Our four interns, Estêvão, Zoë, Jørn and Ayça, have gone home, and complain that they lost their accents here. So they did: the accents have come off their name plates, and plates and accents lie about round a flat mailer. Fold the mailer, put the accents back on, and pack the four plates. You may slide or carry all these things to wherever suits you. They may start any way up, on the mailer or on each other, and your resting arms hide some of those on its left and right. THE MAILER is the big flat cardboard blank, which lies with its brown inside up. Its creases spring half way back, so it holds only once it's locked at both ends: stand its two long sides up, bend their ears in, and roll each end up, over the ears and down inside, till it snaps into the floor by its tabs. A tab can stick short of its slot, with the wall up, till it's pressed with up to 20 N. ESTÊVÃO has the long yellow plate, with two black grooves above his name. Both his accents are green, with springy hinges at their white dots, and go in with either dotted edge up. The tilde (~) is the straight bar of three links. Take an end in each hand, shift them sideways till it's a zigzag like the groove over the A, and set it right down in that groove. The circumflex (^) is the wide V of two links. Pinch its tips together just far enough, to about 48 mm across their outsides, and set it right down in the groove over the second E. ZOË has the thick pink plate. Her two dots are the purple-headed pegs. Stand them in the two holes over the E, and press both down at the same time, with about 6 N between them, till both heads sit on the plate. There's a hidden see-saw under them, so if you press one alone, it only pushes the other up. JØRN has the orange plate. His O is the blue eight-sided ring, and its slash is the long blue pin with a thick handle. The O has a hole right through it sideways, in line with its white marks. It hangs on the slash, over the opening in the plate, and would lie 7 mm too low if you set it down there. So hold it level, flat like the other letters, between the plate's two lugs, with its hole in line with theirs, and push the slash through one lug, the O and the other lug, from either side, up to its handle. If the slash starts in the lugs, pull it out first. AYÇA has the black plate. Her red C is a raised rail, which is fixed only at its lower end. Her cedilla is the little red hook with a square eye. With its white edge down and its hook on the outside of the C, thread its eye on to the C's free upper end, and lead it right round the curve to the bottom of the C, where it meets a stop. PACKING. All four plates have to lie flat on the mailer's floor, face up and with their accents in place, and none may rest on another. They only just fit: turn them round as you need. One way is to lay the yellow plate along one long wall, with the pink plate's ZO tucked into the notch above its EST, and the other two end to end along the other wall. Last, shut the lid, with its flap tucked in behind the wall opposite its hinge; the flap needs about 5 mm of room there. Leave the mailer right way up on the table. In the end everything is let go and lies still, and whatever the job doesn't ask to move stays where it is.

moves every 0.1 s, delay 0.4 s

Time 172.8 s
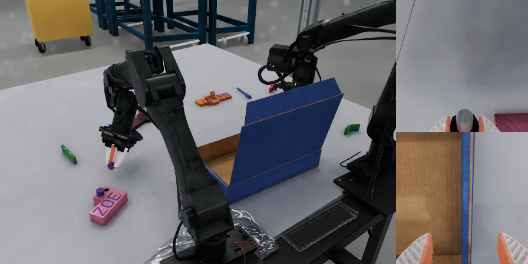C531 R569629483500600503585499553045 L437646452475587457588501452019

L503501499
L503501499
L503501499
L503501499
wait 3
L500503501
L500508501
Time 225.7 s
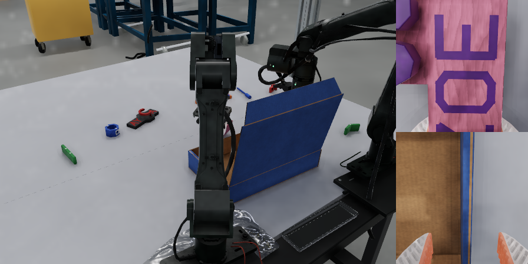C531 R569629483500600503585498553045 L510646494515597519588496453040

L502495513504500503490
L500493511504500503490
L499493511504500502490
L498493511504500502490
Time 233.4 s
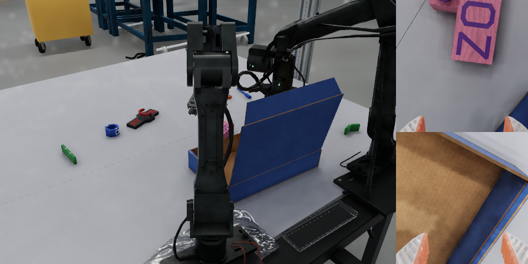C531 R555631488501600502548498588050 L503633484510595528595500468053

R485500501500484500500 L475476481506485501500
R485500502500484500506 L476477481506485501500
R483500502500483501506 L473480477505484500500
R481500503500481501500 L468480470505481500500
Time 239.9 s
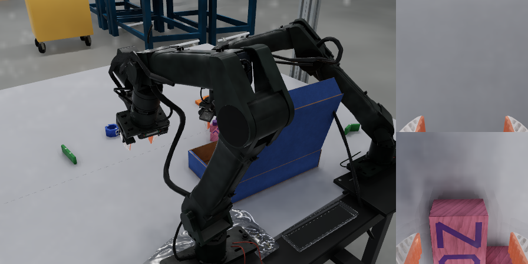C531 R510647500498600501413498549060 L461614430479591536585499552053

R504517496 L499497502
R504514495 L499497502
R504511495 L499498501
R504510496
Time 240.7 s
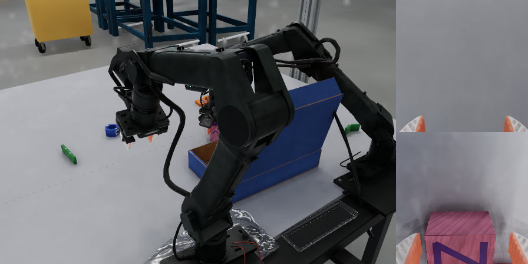C531 R510651500498600501413498549060 L461613430478591536585500552053

R503508496
R503508496
R503508496
R503508496
R503508496
R502505497
R501502499
hold
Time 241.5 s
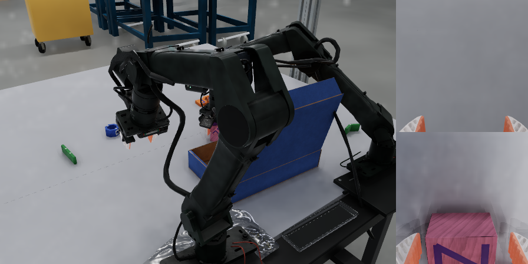C531 R511652499499600500413499549060 L461613430478591536585500552053

hold
R500500500500500500492
R500500500500500500492
R500500500500500500484
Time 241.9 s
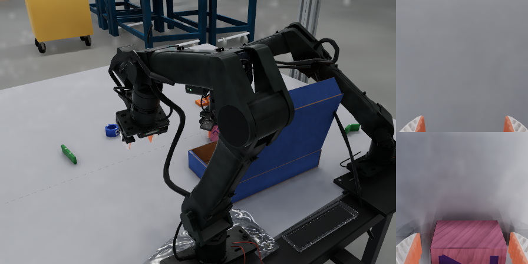C531 R511653499500600500412500548060 L461613430478591536585500552053

R500500500500500500484
R500500500500500500484
R500501500500500500490
R495486502502500503492
R490471504503500506492
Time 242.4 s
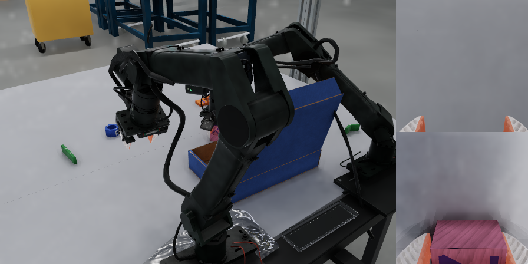C531 R511653499500600500412500548044 L461613430478591536585500552053

R491461503503500506490
R492451502503501507490
R499436495503503508490
R506423490503506509490
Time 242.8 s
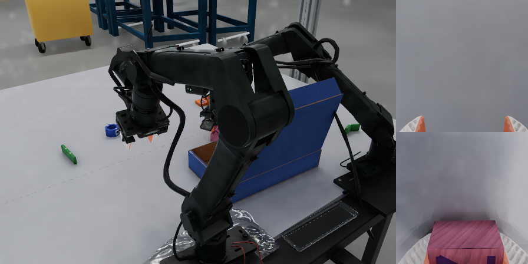C531 R511653499500600500412500548040 L461613430478591536585500552053

R515421481503510509490
R524431475502514508490
R530456472501516505490
R532475472500517503490
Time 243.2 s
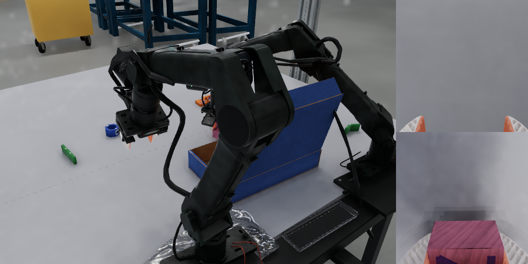C531 R513646497501600499412501548040 L461613430478591536585500552053

R532485472500517502490
R520486483501514503490
R519484483501514504490
R522485481502515505490
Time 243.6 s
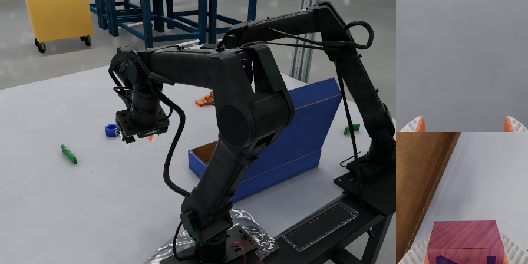C531 R522630488497600500417498556040 L461613430478591536585500552053

R529485475501516504490
R518484483501513504490
R518485484501514504490
R522488481501515504490
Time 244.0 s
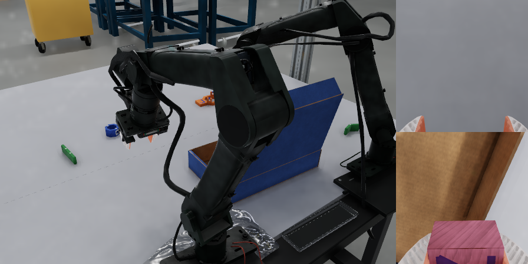C531 R531631481500600499424501565040 L461613430478591536585499552053

R527488477501515503490
R519486483502514505490
R515488487502513504490
R513491490501511504490
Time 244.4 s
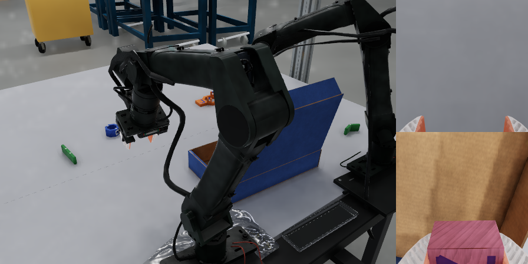C531 R541631472502600499432502573040 L461613430478591536585499552053

R512492492501510503490
R509491494502509504490
R506490494502508504490
R505490495502507504490
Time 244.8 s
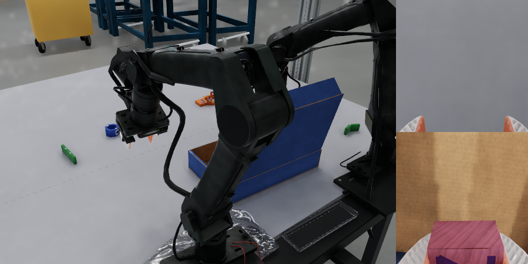C531 R547631466501600499438502579040 L461613430478591536585499552053

R505491497502506504490
R505491498501506504490
R505491498501506504490
R502491498502505504490
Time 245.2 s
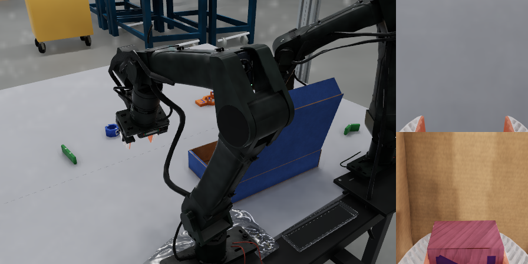C531 R551631463502600499443502582040 L461613430478591536585499552053

R500491499501504504490
R499491501501504504490
R498490502502504504490
R498490502501503504490
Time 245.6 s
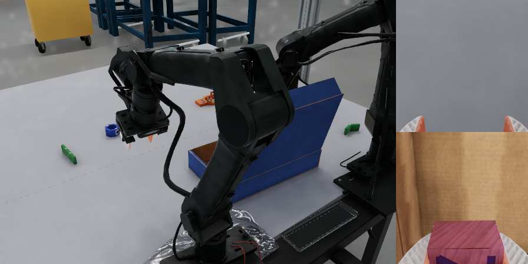C531 R554631461503600499445503584040 L461613430478591536585499552053

R498490502501503504490
R498490502501503504490
R498490502501503504490
R498490502501503504490
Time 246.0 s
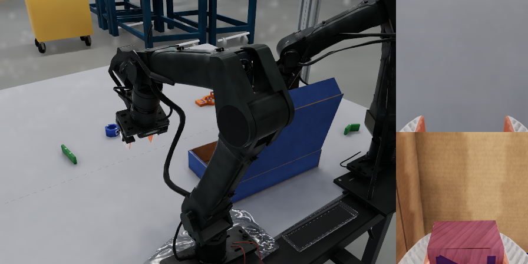C531 R554631461503600499446503584040 L461613430478591536585499552053

R498490502501503504490
R498490502501503504490
R498492502501502504490
R499495502501501503490
R500498502
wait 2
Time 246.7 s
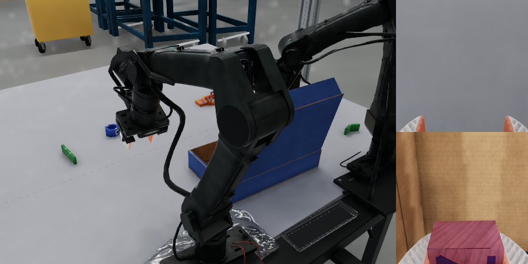C531 R554630461500600499448501585040 L461613430478591536585499552053

hold
hold
hold
hold
R500502501
